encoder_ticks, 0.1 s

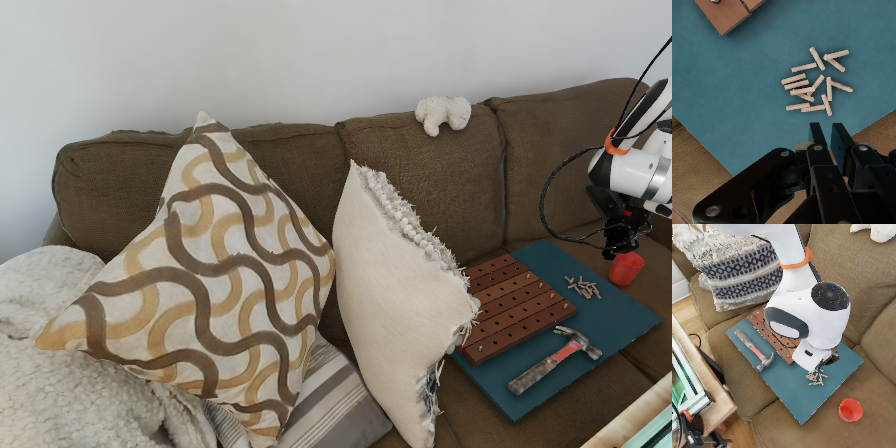R joints -17 46 -13 -122 34 164 63, 425 -308 185, -1 0 -100, 84 -54 -1, 13. Camera 1 733 880, 70 -37 -60, -43 -90 5
1849,2577,1896,664,2434,3918,2760,13

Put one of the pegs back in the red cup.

1795,2612,1936,713,2384,3925,2629,13
